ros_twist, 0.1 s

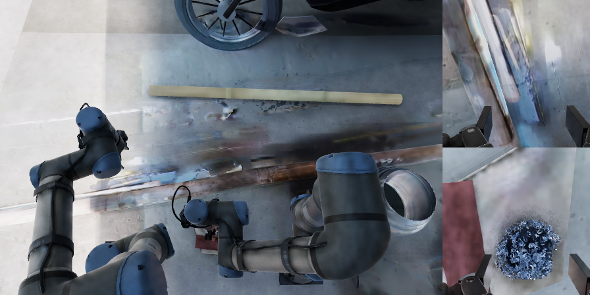R 144 -15 99, 1 -21 -98, 99 -16 4, 72. L 367 335 259, 0 0 -100, 99 -13 0, 71. Camera -6 1 1254, 39 -3 -92, -1 -100 3

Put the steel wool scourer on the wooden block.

right_twist: {linear: {x: 0.020, y: 0.033, z: 0.236}, angular: {x: 0.00, y: 0.00, z: 0.00}}
right_gripper: {position: 0.072}
left_twist: {linear: {x: 0.000, y: 0.000, z: 0.000}, angular: {x: 0.00, y: 0.00, z: 0.00}}
left_gripper: {position: 0.071}
